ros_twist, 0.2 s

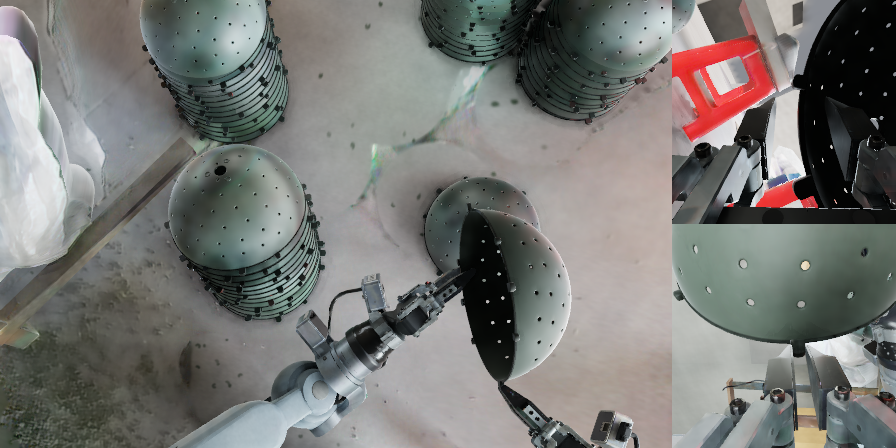R 215 -187 415, 55 83 10, 7 8 -99, 10. L 371 -130 335, 69 -65 33, -43 -1 90, 31. Camera 145 10 1332, 25 5 -97, 19 -98 0

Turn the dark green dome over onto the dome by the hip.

right_twist: {linear: {x: 0.030, y: -0.098, z: -0.025}, angular: {x: -0.09, y: -0.04, z: 0.04}}
right_gripper: {position: 0.000}
left_twist: {linear: {x: -0.057, y: 0.116, z: 0.015}, angular: {x: 0.05, y: -0.05, z: 0.06}}
left_gripper: {position: 0.032}
